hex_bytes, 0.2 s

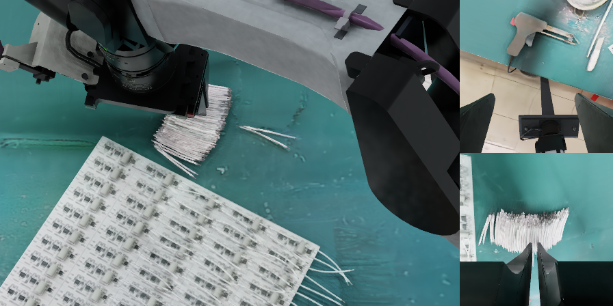R -18 777 415, 5 98 17, 20 -18 96, 5. L -397 495 131, -18 87 45, 93 1 36, 87. Camera 809, 2 91 42, 100 -2 0

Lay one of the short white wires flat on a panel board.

7FC7FE806800800800EE5800800800800800800000
